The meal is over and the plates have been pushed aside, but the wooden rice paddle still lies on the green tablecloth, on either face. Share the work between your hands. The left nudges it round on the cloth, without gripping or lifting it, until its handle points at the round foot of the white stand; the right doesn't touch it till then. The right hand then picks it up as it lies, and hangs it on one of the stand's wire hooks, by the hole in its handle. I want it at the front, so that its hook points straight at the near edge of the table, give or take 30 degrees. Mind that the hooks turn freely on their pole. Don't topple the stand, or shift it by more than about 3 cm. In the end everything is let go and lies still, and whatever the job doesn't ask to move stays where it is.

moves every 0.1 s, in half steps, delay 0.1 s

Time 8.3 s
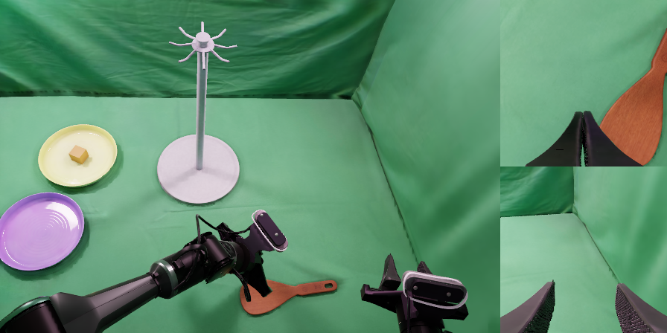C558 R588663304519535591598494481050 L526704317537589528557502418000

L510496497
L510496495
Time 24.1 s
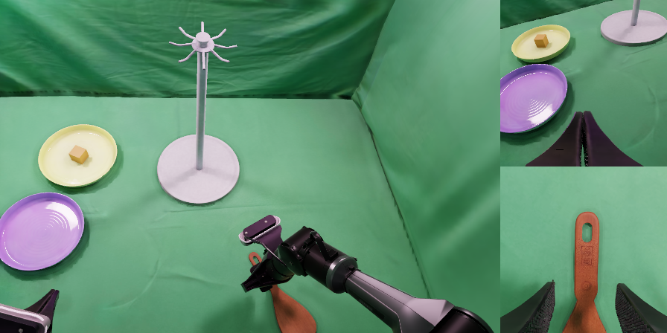C558 R534710312493599512585500553050 L434686292512541591597515481000

R500502494 L485518499515492501500
R500502494 L500500500507500498500
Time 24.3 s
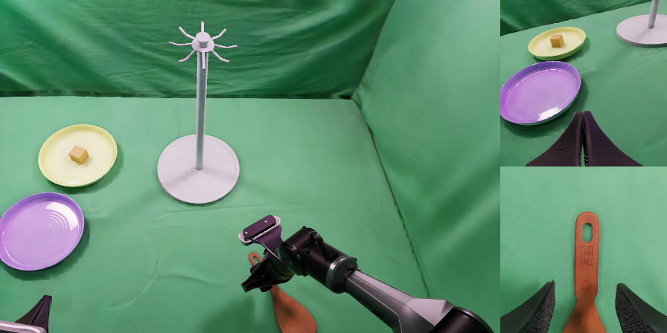C558 R534710312493599512585500553050 L430690291506535594598516488000

R500502494 L502496501
R500502494
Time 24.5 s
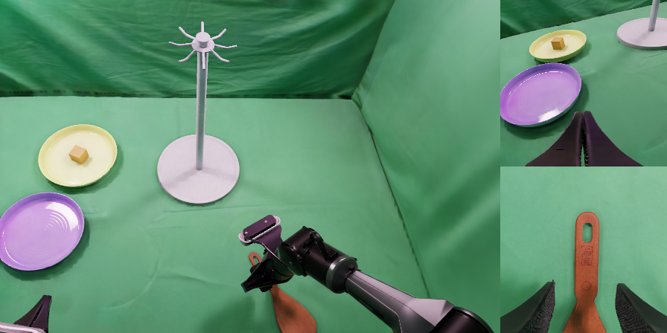C558 R534709312492599512585500553050 L430690291506533594598516488000

R500502496
hold
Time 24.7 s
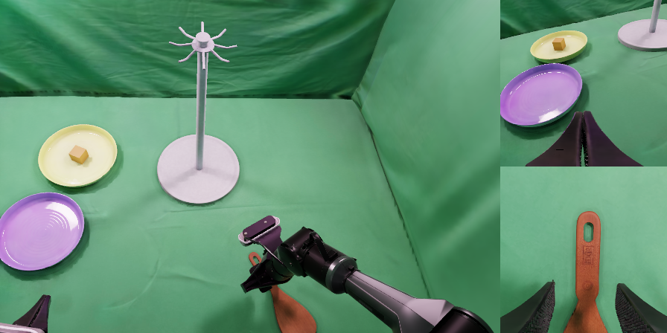C558 R534710311492599512585500553050 L430690291506533594598516489000

hold
hold
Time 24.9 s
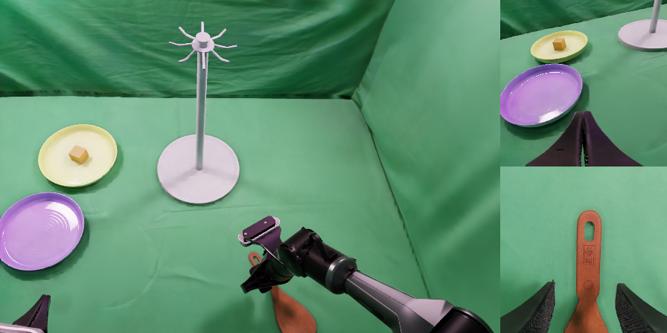C558 R534710311493599512585500553050 L430689291506533594598516489000

hold
hold
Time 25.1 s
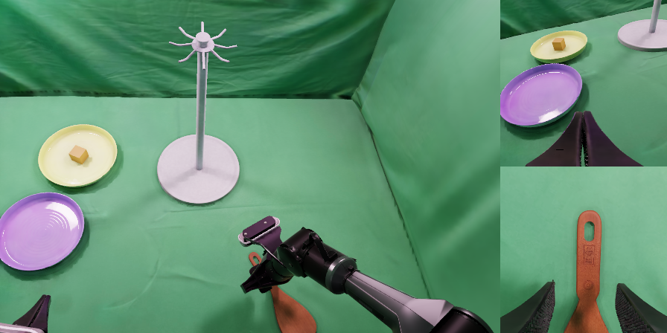C558 R534710311493599512585500553050 L430690291506533594598516488000

hold
hold
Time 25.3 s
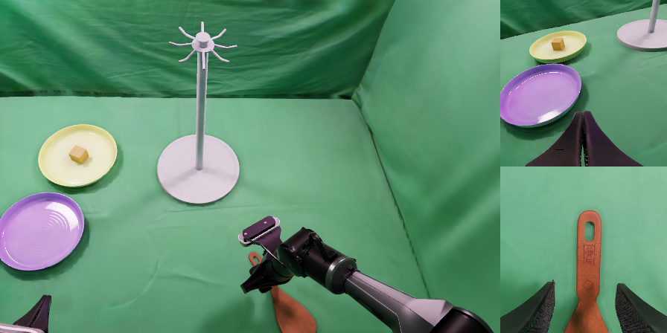C558 R534710311493599512585500553050 L430690291506532594598516488000

hold
R505516498493500497500
R510532495486502492500
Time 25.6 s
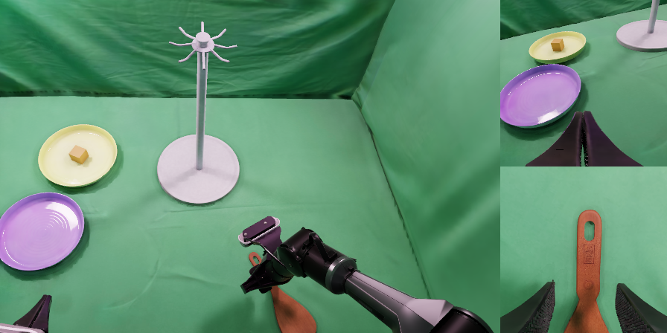C558 R534710311493599512585500553050 L431690291506532594598516488000

R513546494483502489500
R513548494481502488500
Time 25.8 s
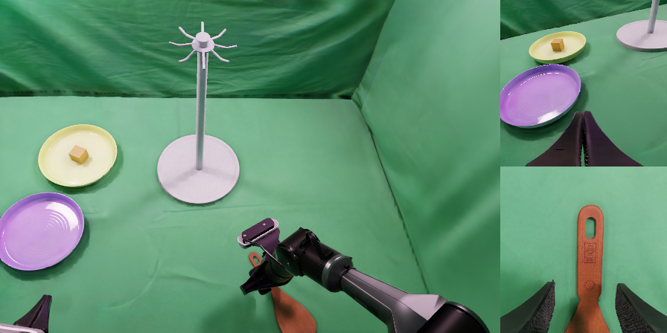C558 R534713310495600508585500553050 L431690291506532594598516488000

R509542499486500492500
R506536502491500495500
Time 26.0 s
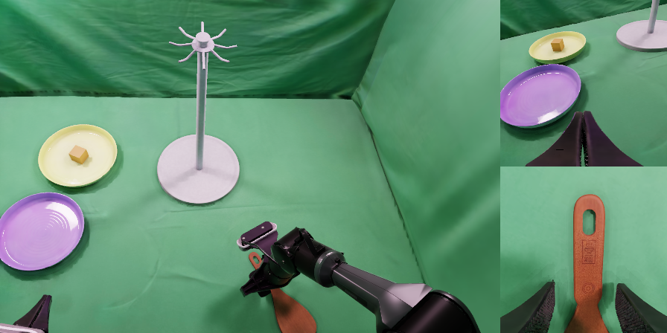C558 R535717309497600504585500552050 L431690291506532594598516488000

R503530503
R500526506
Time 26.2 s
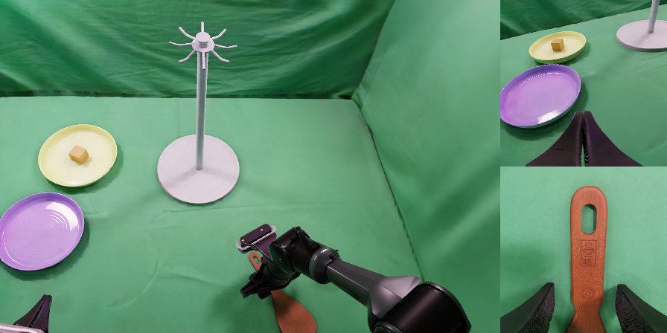C558 R536720309500600500585500552050 L431690291506532594598516488000

R502516505
R502514505
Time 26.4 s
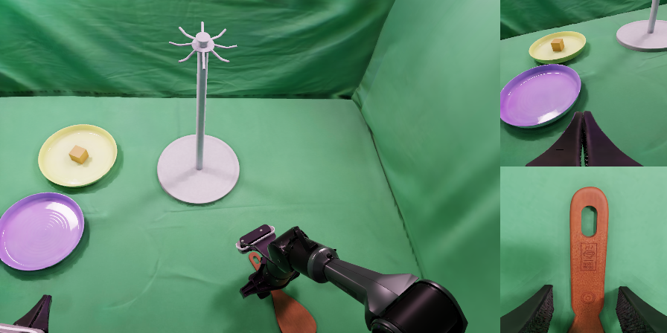C558 R536721309500600500585500552050 L431690291507532594598516488000

R502514505500500500460
R502514505500500500460
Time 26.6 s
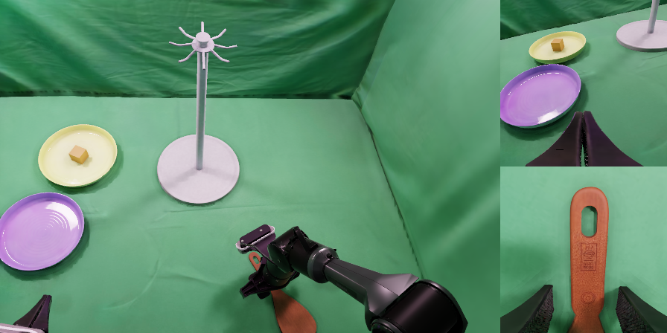C558 R536721309500600500585500553050 L431690291507532594598516488000

R506514502498500499465
R506514500497500497475
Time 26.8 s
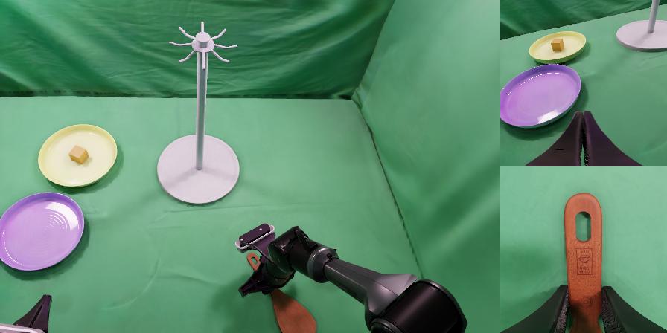C558 R535721310499600501585501552025 L431690291506532594598516488000

R506514500497500497475
R506514500497500497475
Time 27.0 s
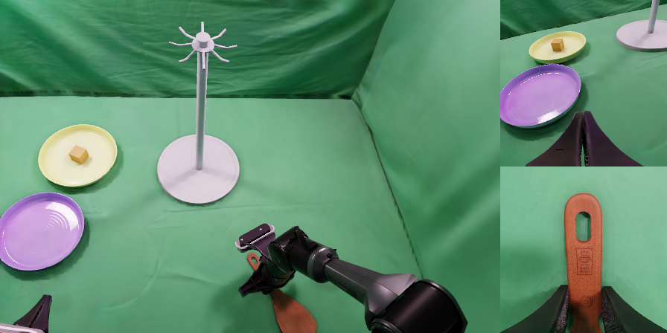C558 R535721310499600501585501552025 L431690291506532594598516488000

R503484503505500504490
R500452506511500511490
R490414520525502525490
R481384533537502538490
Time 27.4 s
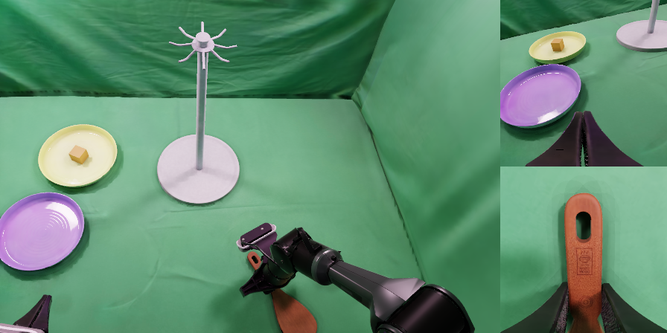C558 R535719310497600503585501552025 L431690291506532594598516488000

R475376544543502544490
R470378551548500547490
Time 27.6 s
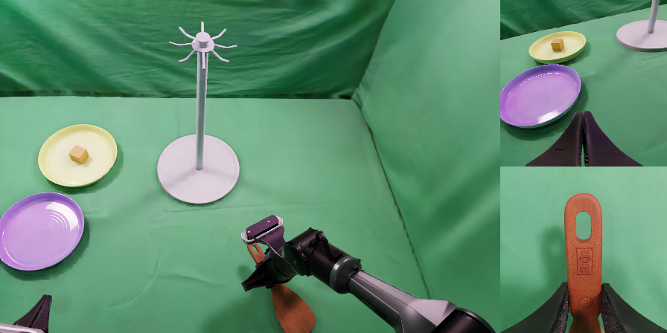C558 R533708313484598516586506552025 L431690291506532594598516488000

R466380555550498547490
R462380558553498546490
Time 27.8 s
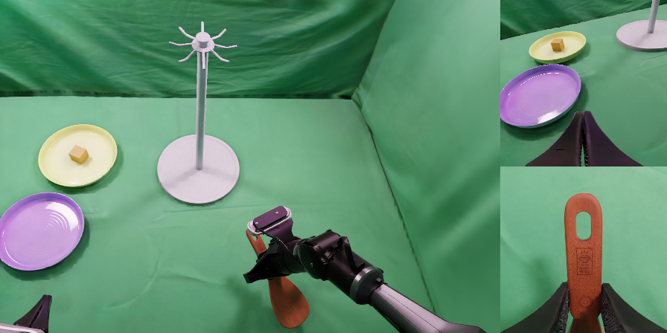C558 R531700316475593525585509552025 L431690291506532594598516488000

R458378563554498542490
R455374566558500539490
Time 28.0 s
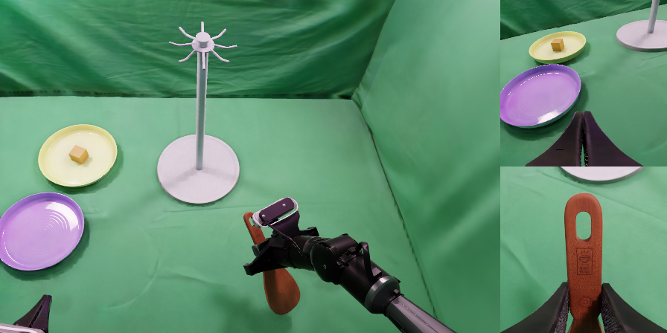C558 R526689321460582540582514555025 L431690291506532594598516488000

R454368574562502535490
R452360580565504532490
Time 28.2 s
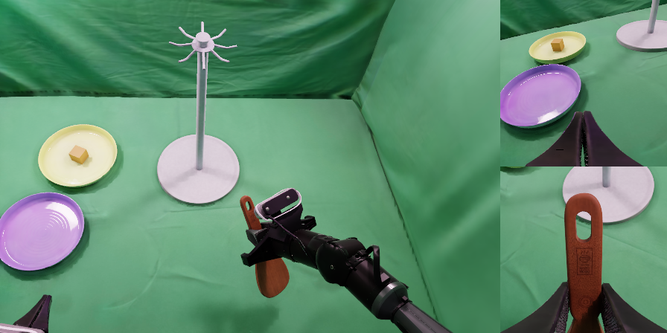C558 R523683325453574548581515556025 L431690291506532594598516488000

R450352586567510526490
R446344591568514524490
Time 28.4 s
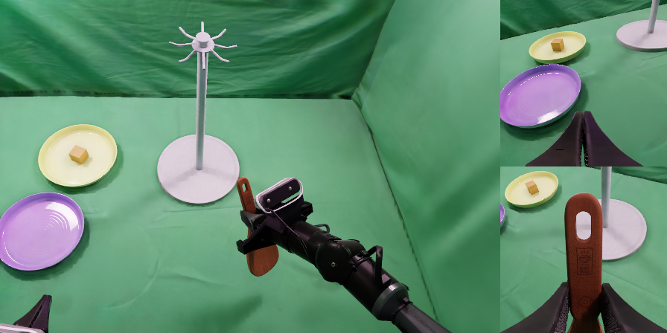C558 R518671332446557563580512558025 L431690291506532594598516488000

R446348595562520522490
R446352595559524519490
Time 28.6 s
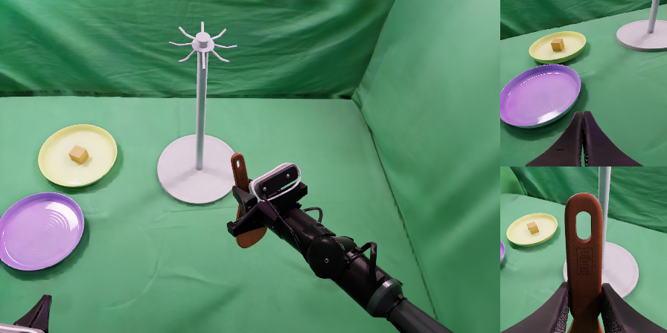C558 R513659339446541573582507557025 L431690291506532594598516488000

R451362593552528516490
R457370589544532515490
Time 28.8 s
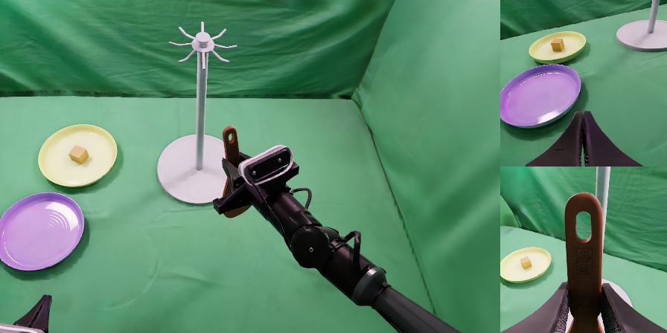C558 R508648347448526582585503553025 L431690291506532594598516488000

R469396574532528512490
R478416562524522509490
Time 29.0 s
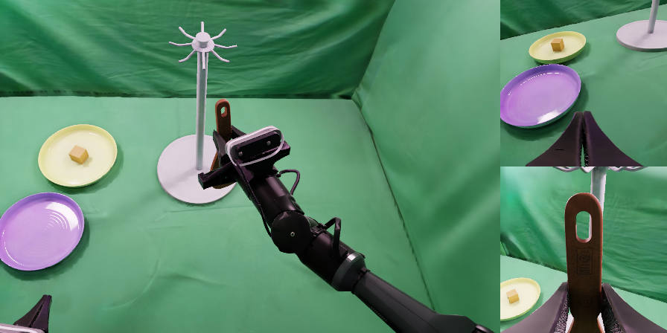C558 R504641353453516587588501548025 L431690291506532594598516488000

R490448537515512506490
R497468518509506504490
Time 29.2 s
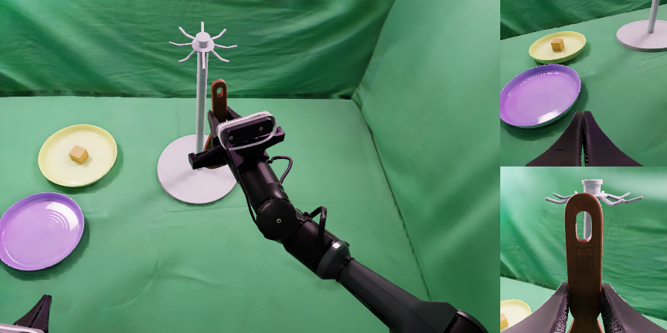C558 R502634359459508591591501541025 L431690291506532594598516488000

R500480506506502502490
R500482504
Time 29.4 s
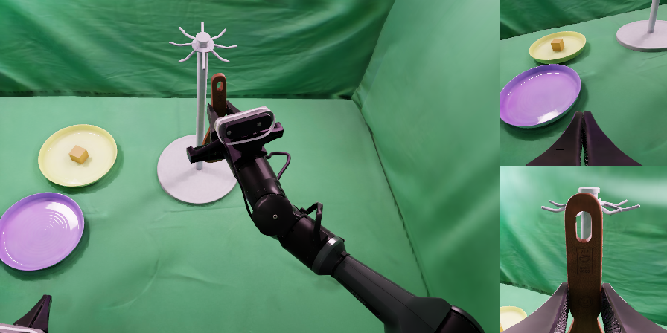C558 R502633360461507592592501540025 L431690291506532594598516488000

R499482504
R499482504
R499482504
R499482502
R501480503
R501480503
R499480502
R499480502
R499480502
R493478506
R487478512504502501490
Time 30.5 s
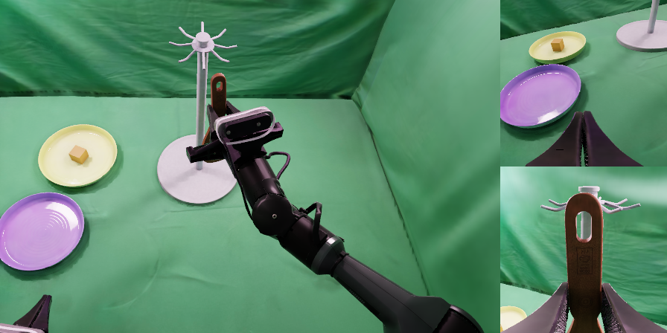C558 R501633361461507592592501539025 L431690291506532594598516488000

R484482513
R484488513501502503490
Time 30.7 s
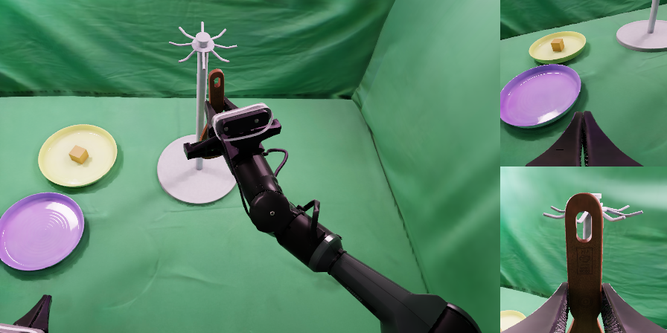C558 R500632361461506592592502539025 L431690291506532594598516488000

R484490513
R487488512501502503490
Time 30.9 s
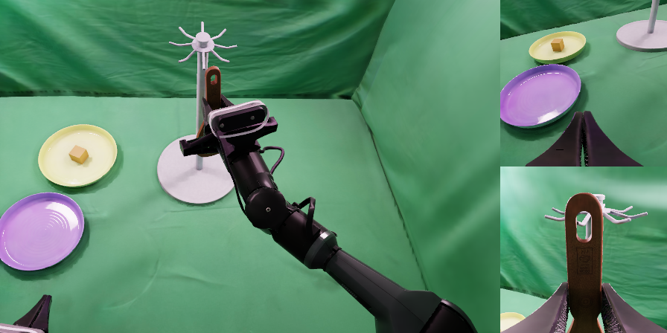C558 R499631362461506592592503539025 L431690291506532594598516488000

R493488508
R496490505
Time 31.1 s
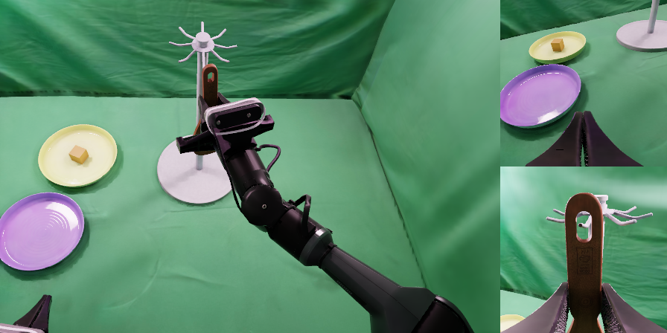C558 R498631363461506592592503539025 L431690291506532594598516488000

R499490502
R499492502
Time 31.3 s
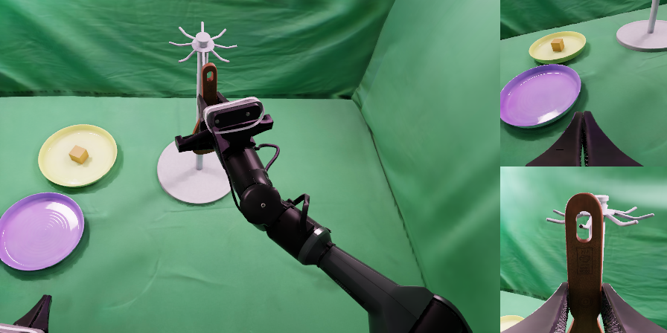C558 R497631364462506592592504538025 L431690291506532594598516488000

R499492502
R500490500
R500490500
R500490500
R501490503
R501490503
R502492501
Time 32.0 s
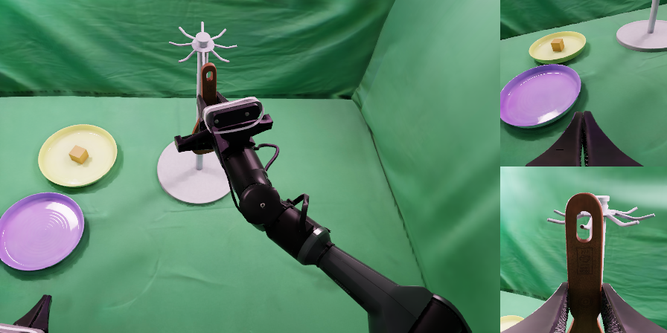C558 R497631364462506592592503538025 L431690291506532594598516488000

R502494501
R501494503
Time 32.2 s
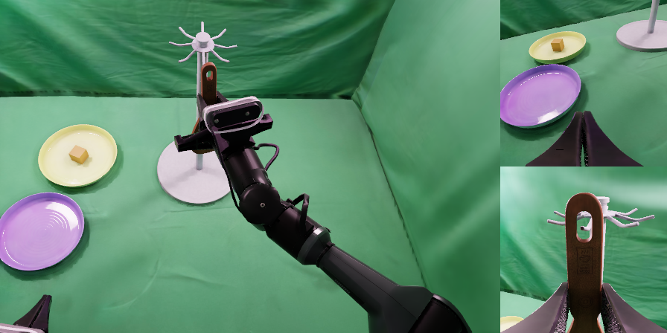C558 R497631364462505592592503538025 L431690291506532594598516488000

R501494503
R502494501
R502494501
R502494501
R502494501
R501494503
R502494501
R502496501
hold
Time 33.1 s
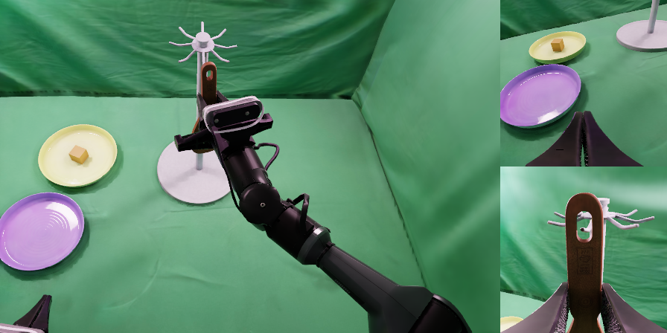C558 R497631364462505592592503538025 L431690291506532594598516488000

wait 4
R500502506
R500504511
R495506513
R492506516
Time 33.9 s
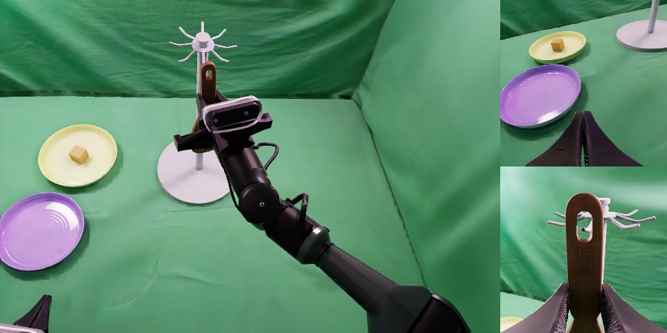C558 R497631364462505592592503538025 L431690291506532594598516488000

R493504519
R497502520
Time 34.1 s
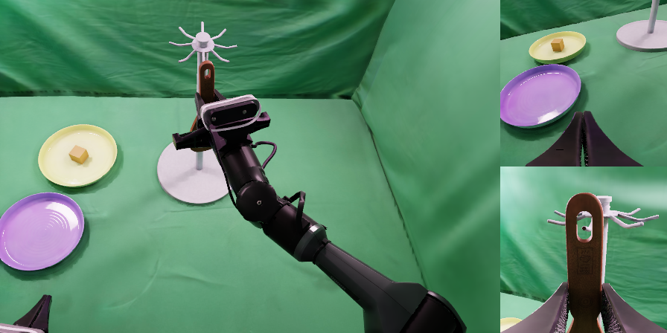C558 R496631365462505592592503538025 L431690291506532594598516488000

R498504521
R498506521
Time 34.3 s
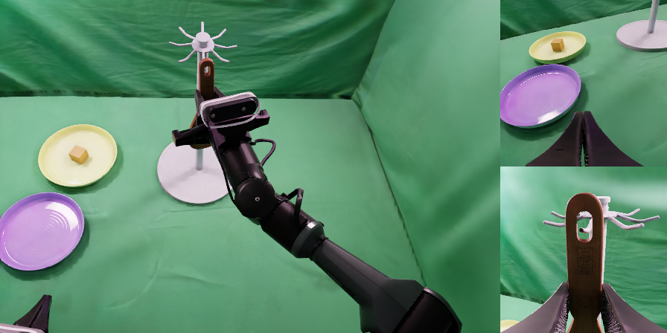C558 R496631367463505593593503537025 L431690291506532594598516488000

R499508519
R500510522
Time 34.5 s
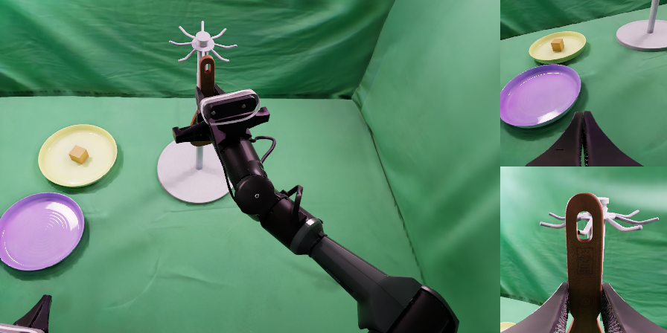C558 R496631368463504593593503537025 L431690291506532594598516488000

R502518518502500501490
R501522515
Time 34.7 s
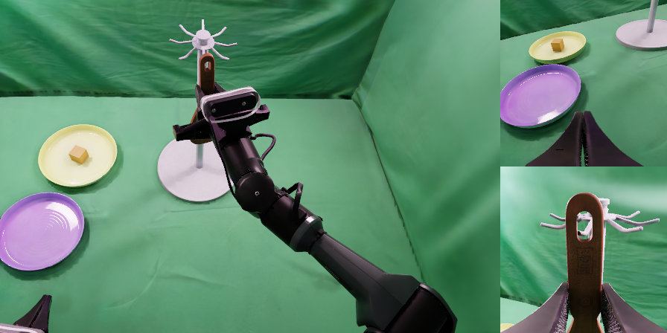C558 R496631369462504592592503538025 L431690291506532594598516488000

R499528513504500501490
R501530509506500500490
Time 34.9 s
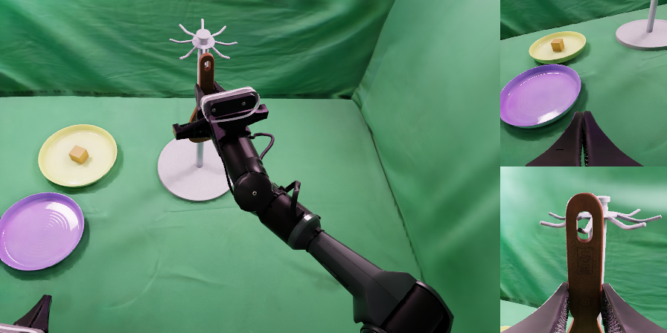C558 R495632370462502592592504538025 L431690291506532594598516488000

R502524507
R502518505
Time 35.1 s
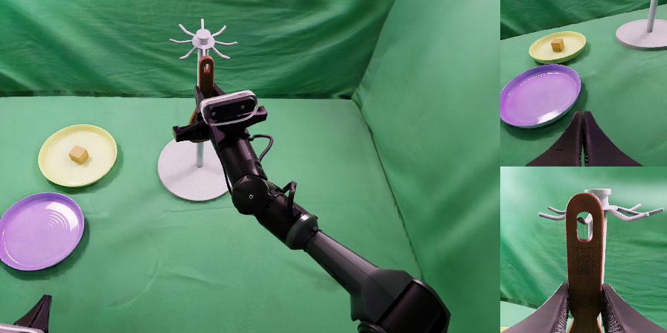C558 R495634371462501592592504538025 L431690291506532594598516488000

R505512504
R505512504
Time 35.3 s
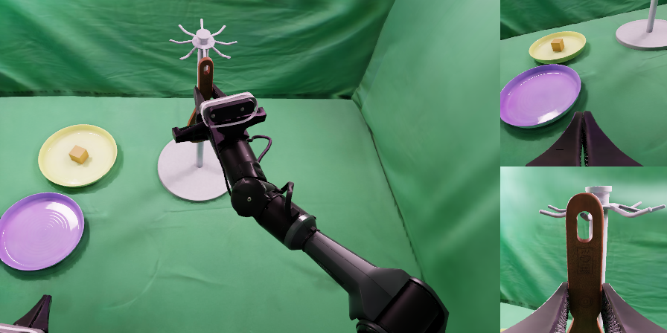C558 R495634371461500592592504539025 L431690291506532594598516488000

R506512502
R506512502
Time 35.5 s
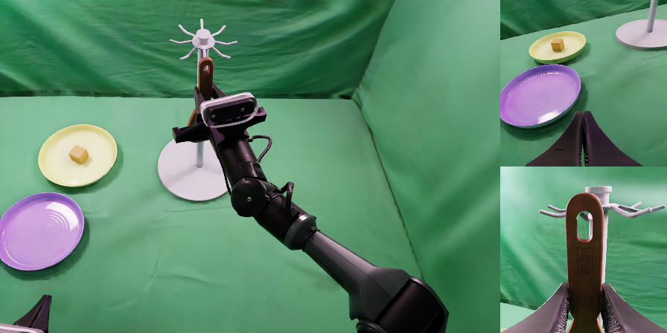C558 R495634371461499592592503539025 L431690291506532594598516488000

R505512504
R505512504
R506512502
R506512502
R505512504
R505512504
R505512504
R504508501
R502502501
R500498500
R498494499
